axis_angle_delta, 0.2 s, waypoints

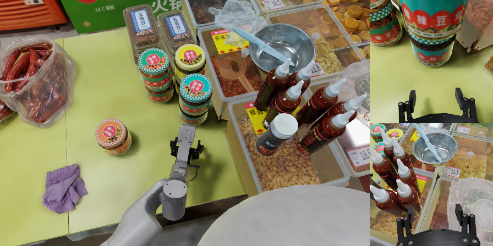R 260 -427 399, 76 31 -58, 38 -92 1, 71. L 400 -7 54, 76 -31 -57, -37 -93 1, 69. Camera 117 67 843, 41 -9 -91, -22 -98 0

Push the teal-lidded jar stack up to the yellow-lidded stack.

done
